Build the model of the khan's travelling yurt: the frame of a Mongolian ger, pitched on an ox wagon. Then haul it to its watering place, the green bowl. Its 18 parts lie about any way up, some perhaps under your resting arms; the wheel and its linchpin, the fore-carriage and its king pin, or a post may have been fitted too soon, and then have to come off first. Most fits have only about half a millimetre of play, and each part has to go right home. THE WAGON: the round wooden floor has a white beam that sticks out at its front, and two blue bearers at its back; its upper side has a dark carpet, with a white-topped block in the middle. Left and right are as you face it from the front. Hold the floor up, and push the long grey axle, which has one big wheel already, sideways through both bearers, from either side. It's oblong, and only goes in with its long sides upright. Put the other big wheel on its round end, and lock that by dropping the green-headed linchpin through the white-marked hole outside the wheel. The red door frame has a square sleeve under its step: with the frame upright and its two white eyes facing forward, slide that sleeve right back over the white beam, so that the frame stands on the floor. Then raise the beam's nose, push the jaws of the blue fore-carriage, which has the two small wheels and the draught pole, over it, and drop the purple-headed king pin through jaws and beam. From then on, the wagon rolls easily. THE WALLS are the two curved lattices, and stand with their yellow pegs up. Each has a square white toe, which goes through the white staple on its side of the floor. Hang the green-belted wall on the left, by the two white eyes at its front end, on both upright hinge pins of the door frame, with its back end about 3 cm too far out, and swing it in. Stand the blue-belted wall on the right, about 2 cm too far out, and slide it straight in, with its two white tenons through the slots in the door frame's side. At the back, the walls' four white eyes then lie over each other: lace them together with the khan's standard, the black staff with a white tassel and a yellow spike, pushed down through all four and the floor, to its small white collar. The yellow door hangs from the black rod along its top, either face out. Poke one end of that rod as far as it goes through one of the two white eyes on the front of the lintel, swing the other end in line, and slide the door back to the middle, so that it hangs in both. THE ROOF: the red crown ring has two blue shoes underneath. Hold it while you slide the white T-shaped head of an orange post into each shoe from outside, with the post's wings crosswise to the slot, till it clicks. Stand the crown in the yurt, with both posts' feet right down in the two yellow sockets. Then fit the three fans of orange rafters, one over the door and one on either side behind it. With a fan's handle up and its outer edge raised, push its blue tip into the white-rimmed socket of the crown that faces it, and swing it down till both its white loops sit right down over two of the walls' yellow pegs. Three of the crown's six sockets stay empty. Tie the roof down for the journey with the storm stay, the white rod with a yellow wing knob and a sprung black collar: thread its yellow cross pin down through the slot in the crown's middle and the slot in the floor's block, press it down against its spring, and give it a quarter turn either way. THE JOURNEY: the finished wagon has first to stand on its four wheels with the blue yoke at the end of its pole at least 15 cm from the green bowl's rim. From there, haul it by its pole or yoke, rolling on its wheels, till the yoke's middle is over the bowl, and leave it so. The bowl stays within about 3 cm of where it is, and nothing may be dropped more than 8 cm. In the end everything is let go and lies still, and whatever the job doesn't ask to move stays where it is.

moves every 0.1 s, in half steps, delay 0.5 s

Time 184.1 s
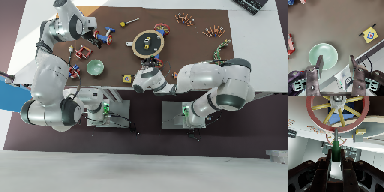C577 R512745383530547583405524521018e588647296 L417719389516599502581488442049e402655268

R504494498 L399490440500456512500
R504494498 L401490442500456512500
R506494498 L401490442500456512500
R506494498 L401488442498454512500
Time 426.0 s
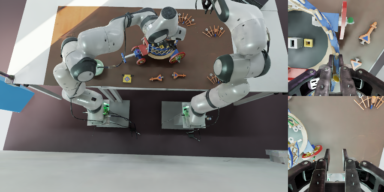C577 R600696432505600498600495497026e602648316 L543727390519597512544502410012e423653329

L524488514500500492490
L522490514500500494490
L518490512
L514492508
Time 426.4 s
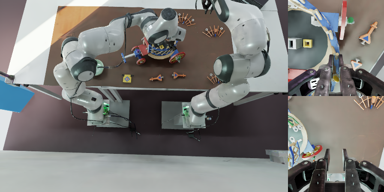C577 R600696432505600498600495497026e602648316 L544728390519597512544502410012e423653330

L510494504
L506496500
L502498498
L500498496
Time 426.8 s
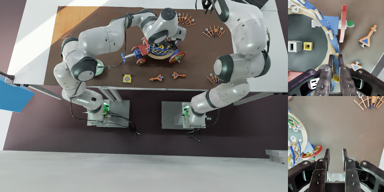C577 R600696432505600498600495497026e602648316 L546727391522597513545502410012e423654330

L496500496
L496500496
L494500498
L494500498
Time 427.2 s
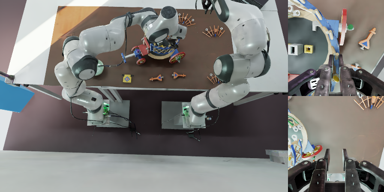C577 R600696432505600498600495497026e602648316 L547727392523597512544501410012e424654332

L494500500
L494500500
L496498500
hold
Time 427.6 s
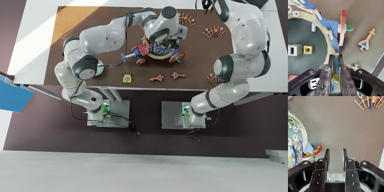C577 R600696432505600498600495497026e602648316 L547727392523597512544501410012e424654332

hold
L498514500
L498532502502500502490
L498550502
L498564500504498502490
L502570498
L504570498504500500490
L504566500
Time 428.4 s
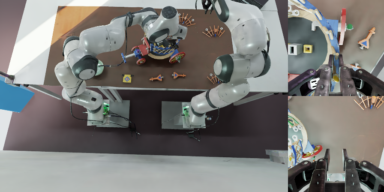C577 R600696432505600498600495497026e602648316 L547727392522597512544501410012e424655332

L504560500
L506548502
L504542500
L504536500
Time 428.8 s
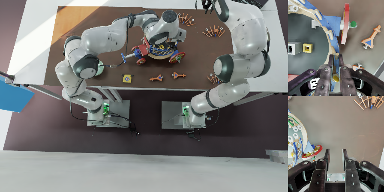C577 R600696432505600498600495497026e602648316 L546736392519597513545504411012e425656334

L504534500
L504530500
L504530500
L504530498
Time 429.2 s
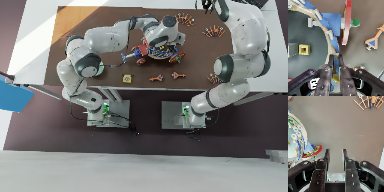C577 R600696432505600498600495497026e602648316 L546742392518597513545504411012e426656335

L504530498
L504526498
L504520498
L504516500
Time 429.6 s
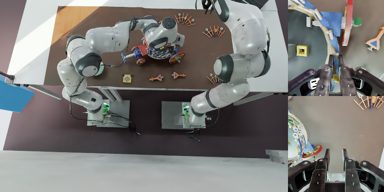C577 R600696432505600498600495497026e602648316 L546745392518597514545504411012e426657336

L504514500
L504512498
L502508498
hold
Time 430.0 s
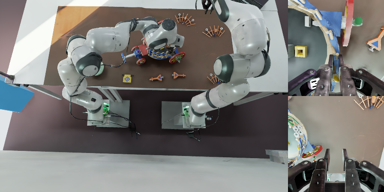C577 R600696432505600498600495497026e602648316 L546747392518597514545504411012e426657336

hold
hold
hold
hold
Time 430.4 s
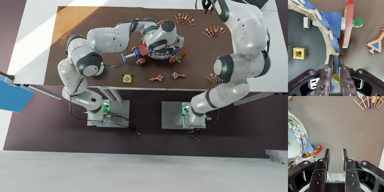C577 R600696432505600498600495497026e602648316 L546748392520597514545504411012e426657336

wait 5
L498502502
L498508502
L498508502
L500508500
L500508498
L502508498
L502508498
L502508498
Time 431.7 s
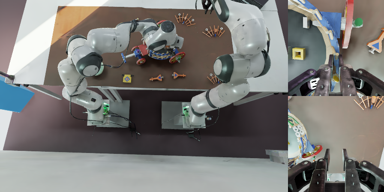C577 R600696432505600498600495497026e602648316 L546749393520597515545504411012e426657336

L502506498
L502506498
L502504500
hold
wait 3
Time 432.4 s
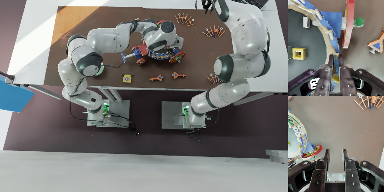C577 R600696432505600498600495497026e602648316 L546749393520597515545504411012e426657336

L500500502
L498500506
L498500508
L496500512
L496500514
L494500518
L492500520
L492500520
L492500516
L494500514
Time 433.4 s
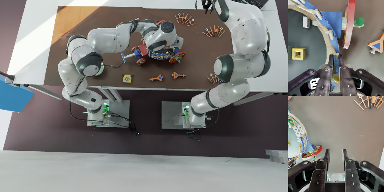C577 R600696432505600498600495497026e602648316 L546750393520597515545504411012e426657337

L494500512
L496500510
L496500510
L496500510
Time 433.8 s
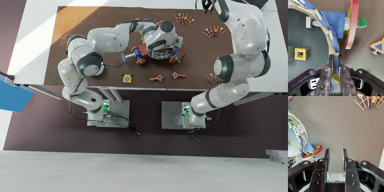C577 R600696432505600498600495497026e602648316 L546750395520597515546504411012e426657337

L496500510
L498500506
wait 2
L500500494
L500500494
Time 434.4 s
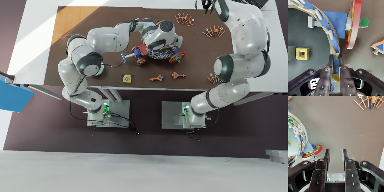C577 R600696432505600498600495497026e602648316 L545750396520597515546505411012e426658337

L500500494
L500500494
L500500494
L500500494
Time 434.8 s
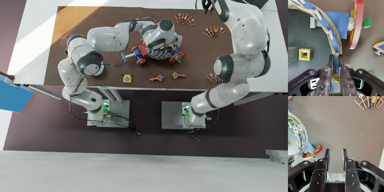C577 R600696432505600498600495497026e602648316 L545750397520597515545505411012e426658338

L500500494
L500500494
L498500498
L498500504
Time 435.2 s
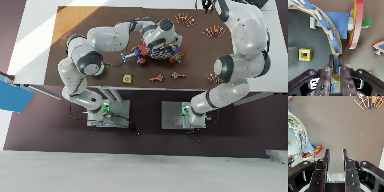C577 R600696432505600498600495497026e602648316 L545750397520597515545505411012e426658338

L496500508
L496500512
L496500510
L496500510
L496500508
L496500508
L496500508
L496500508
L498500506
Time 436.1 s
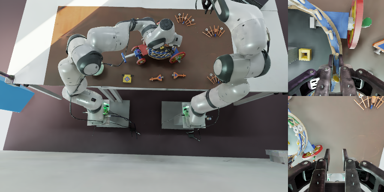C577 R600696432505600498600495497026e602648316 L545750397520597514544504410012e426658338

hold
hold
hold
L500500502500500500514
hold
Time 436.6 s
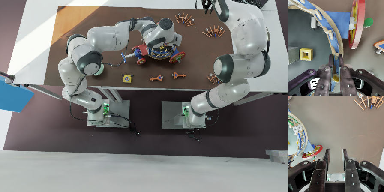C577 R600696432505600498600495497026e602648316 L544750398520597514545504411012e426658338

L500498500500500500514
L500498500500500498505
L502494496
L504494496
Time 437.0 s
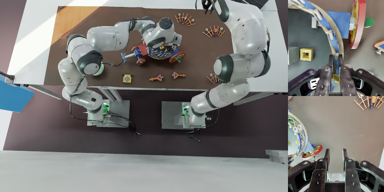C577 R600696432505600498600495497026e602648316 L544750398520597514545504411012e426658338

L498472494
L494452492
L486428488
L476408484
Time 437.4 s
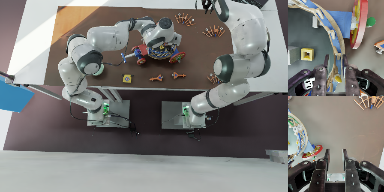C577 R600696432505600498600495497026e602648316 L544750398520597514545503411026e426658338

L474424483
L476448488506498504500
L482474490504498504500
L486492490
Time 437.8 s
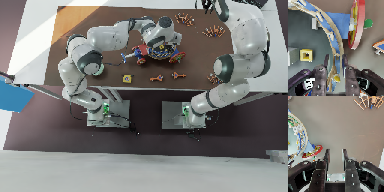C577 R600696432505600498600495497026e602648316 L545747398522597512544502410026e425657337

L488498492
L490498494
L490496494
L490496494
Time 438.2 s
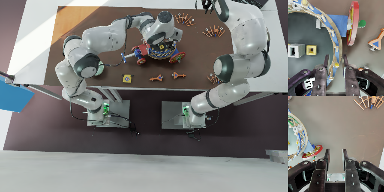C577 R600696432505600498600495497026e602648316 L543738397521597514544503410026e424655334

L490496496
L492498496
L492500498
L494502498
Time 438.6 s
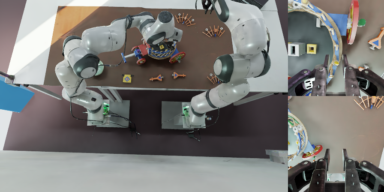C577 R600696432505600498600495497026e602648316 L543738397521597513544503410026e424655333

hold
hold
hold
L504500502
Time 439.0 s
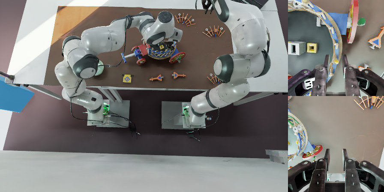C577 R600696432505600498600495497026e602648316 L542737396520597514544504410026e423655332

L506500502
L506500502
L506500502
L506500502
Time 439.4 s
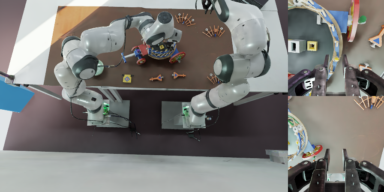C577 R600696432505600498600495497026e602648316 L541738396520597514545504411026e423654332

L506500502
L476496508498496500500
L446490513494492504500
L418486518490490506500
L424488514494494508500
L412486514494496510506
L408488510492494510505
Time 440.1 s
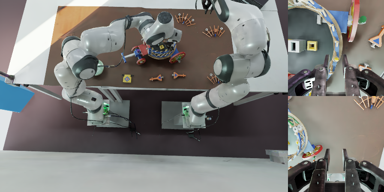C577 R600696432505600498600495497026e602648316 L541737396520597513546503411026e422654331

L396488510490494510505
L416490508492498510500
L412490508492498510500
L410492506492496510500
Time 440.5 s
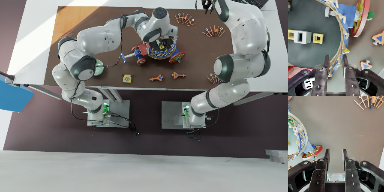C577 R600696432505600498600495497026e602648316 L533736399518598511552500414026e420652329

L400492508490494510500
L420494504492498508500
L416492504490498508506
L412494504490496508506
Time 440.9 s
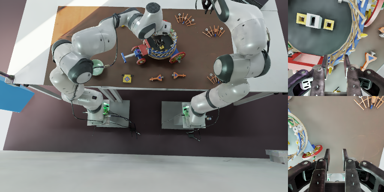C577 R600696432505600498600495497026e602648316 L520734402514599507557497418031e417650324

L400494506488496510505
L420494504490498508500
L418494504490498506500
L416494504488496506500
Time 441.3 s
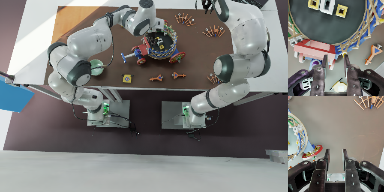C577 R600696432505600498600495497026e602648316 L510734404511599504561496421032e415649321

L404496504486496508500
L424496502490498506500
L422496502490498506506
L418498502488498506506
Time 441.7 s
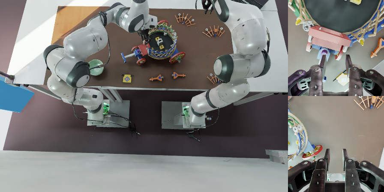C577 R600696432505600498600495497026e602648316 L498733407508600499566495425037e413648318

L406498502486496506506
L426498501488498504500
L424498502488498504500
L420500500488498506500
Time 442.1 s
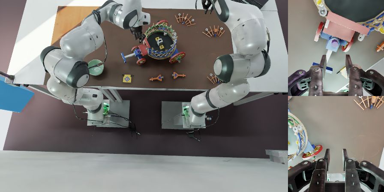C577 R600696432505600498600495497026e602648316 L485734409504600494570493429040e412648317

L408502502486496506500
L426500501490498504500
L422502504490498506506
L418504502488498506506
